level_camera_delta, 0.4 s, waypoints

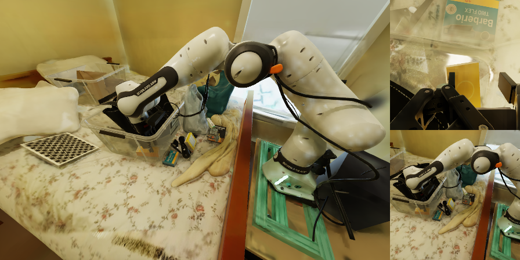R -190 515 468, 30 94 -19, -12 -16 -98, 58. Camera 596, 5 63 78, 100 -7 0

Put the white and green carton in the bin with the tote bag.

R498336486506497514501
